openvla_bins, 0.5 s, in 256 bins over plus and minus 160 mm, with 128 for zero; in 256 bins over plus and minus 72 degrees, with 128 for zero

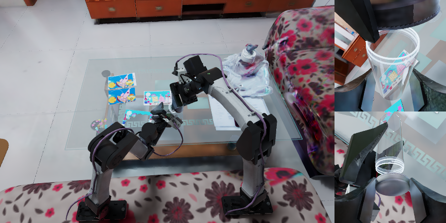R 48 -29 856, -53 24 81, 78 -24 58, 53. L -8 -18 931, 46 -79 39, 65 61 45, 51. Camera 879, -1 -56 -83

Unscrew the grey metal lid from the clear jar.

118 126 132 128 128 128 124 128 128 128 128 128 127 116
